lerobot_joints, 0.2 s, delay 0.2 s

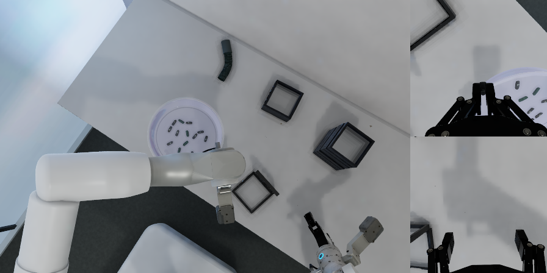R joints 52 54 -54 -105 143 27 -73, 469 -225 97, 36 12 -93, -30 -92 -24, 72. L joints -109 17 126 -79 -22 2 -66, 455 84 90, 0 0 -100, -64 77 0, 6. Camera 397 95 1158, 11 7 -99, 53 -85 0
{"right_j1.pos": 51.7, "right_j2.pos": 53.7, "right_j3.pos": -53.9, "right_j4.pos": -105.0, "right_j5.pos": 142.8, "right_j6.pos": 27.1, "right_j7.pos": -72.8, "right_grip.pos": 100, "left_j1.pos": -109.3, "left_j2.pos": 17.4, "left_j3.pos": 126.0, "left_j4.pos": -79.4, "left_j5.pos": -22.1, "left_j6.pos": 1.6, "left_j7.pos": -66.0, "left_grip.pos": 9}

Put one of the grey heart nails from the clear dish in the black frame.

{"right_j1.pos": 51.7, "right_j2.pos": 53.7, "right_j3.pos": -53.9, "right_j4.pos": -105.0, "right_j5.pos": 142.8, "right_j6.pos": 27.1, "right_j7.pos": -72.8, "right_grip.pos": 100, "left_j1.pos": -110.0, "left_j2.pos": 12.9, "left_j3.pos": 126.9, "left_j4.pos": -78.7, "left_j5.pos": -17.9, "left_j6.pos": -11.6, "left_j7.pos": -64.0, "left_grip.pos": 5}
